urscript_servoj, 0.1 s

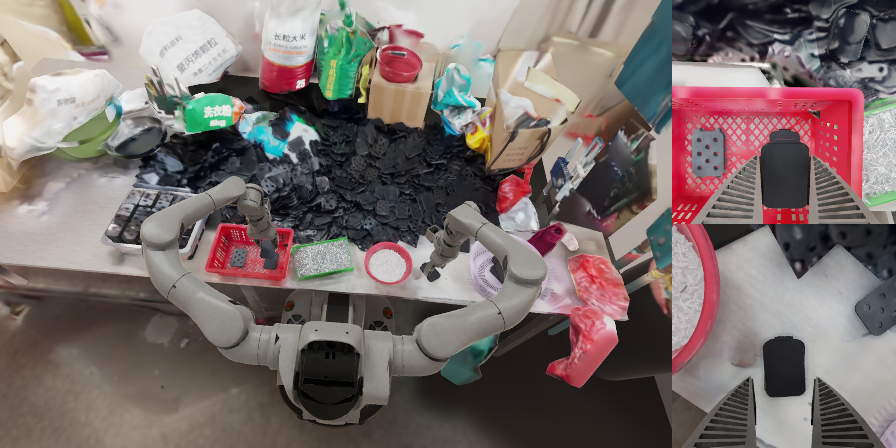R joints 16 -66 -119 -98 83 -70 8, 451 -375 46, 1 0 -100, 54 -84 0, 67. L joints -27 60 128 -97 -155 51 51, 481 288 109, 6 0 -100, -2 -100 0, 53. Camera -196 -19 1346, 54 3 -84, 7 -100 1
servoj([0.2859, -1.1561, -2.0689, -1.7062, 1.4451, -1.2241, 0.1463]) # right
rq_move(112) # right
servoj([-0.4700, 1.0439, 2.2299, -1.6942, -2.7016, 0.8903, 0.8948]) # left
rq_move(142) # left

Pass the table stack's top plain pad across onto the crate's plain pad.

servoj([0.2756, -1.1304, -2.1273, -1.6780, 1.4668, -1.1682, 0.1309]) # right
rq_move(111) # right
servoj([-0.3427, 0.9509, 2.2233, -1.5622, -2.6458, 0.9000, 0.7941]) # left
rq_move(150) # left
